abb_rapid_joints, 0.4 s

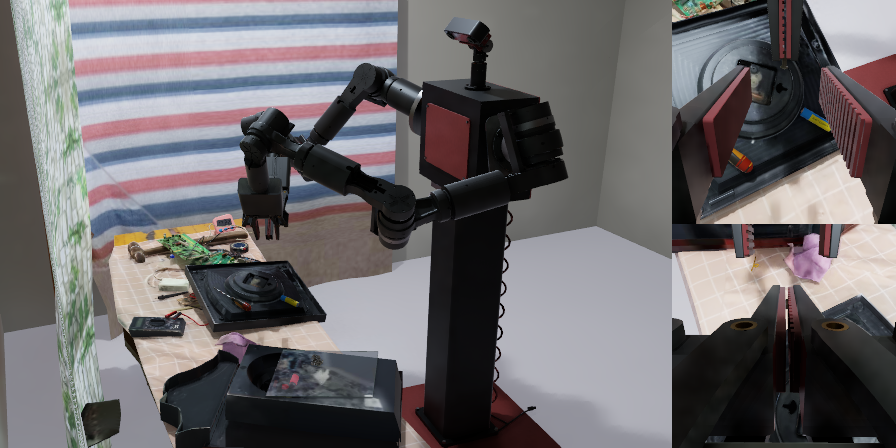R joints -62 73 94 -110 62 83 -23, 502 -8 213, 26 73 -64, 94 -34 0, 1. L joints 10 75 -57 -50 -91 89 60, 518 36 227, -22 -61 -76, -94 35 0, 42. Camera 936 1676 867, -32 -88 -34, -94 34 0
T_ROB_R: MoveAbsJ [-61.6,73.1,93.8,-109.7,61.6,83.4,-22.8], vmax, fine, tool0;
T_ROB_R: g_MoveTo 1.3;
T_ROB_L: MoveAbsJ [10.1,75.1,-57.0,-49.8,-90.8,89.4,59.5], vmax, fine, tool0;
T_ROB_L: g_MoveTo 41.5;

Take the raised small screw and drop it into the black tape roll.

T_ROB_R: MoveAbsJ [-65.3,60.5,94.7,-104.5,63.8,94.0,-29.4], vmax, fine, tool0;
T_ROB_R: g_MoveTo 0.0;
T_ROB_L: g_MoveTo 44.7;
